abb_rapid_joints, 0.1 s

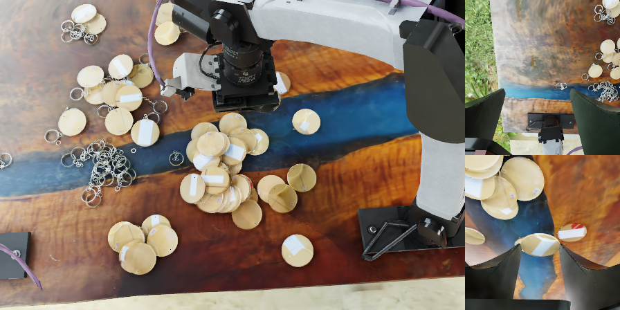R joints 52 114 88 -66 0 -41, 232 -128 62, -1 -2 -100, 100 5 -1, 49. L joints 12 85 111 -86 5 9, 278 426 313, 51 2 -86, 1 -100 -2, 87. Camera -104 -51 715, 34 -3 -94, -7 -100 0
T_ROB_R: MoveAbsJ [51.5,113.7,88.3,-65.8,0.4,-41.3], vmax, fine, tool0;
T_ROB_R: g_MoveTo 49.5;
T_ROB_L: MoveAbsJ [11.6,84.6,111.4,-86.1,4.8,9.4], vmax, fine, tool0;
T_ROB_L: g_MoveTo 87.0;

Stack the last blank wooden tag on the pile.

T_ROB_R: MoveAbsJ [60.0,104.0,75.8,-62.9,0.1,-27.9], vmax, fine, tool0;
T_ROB_R: g_MoveTo 34.6;
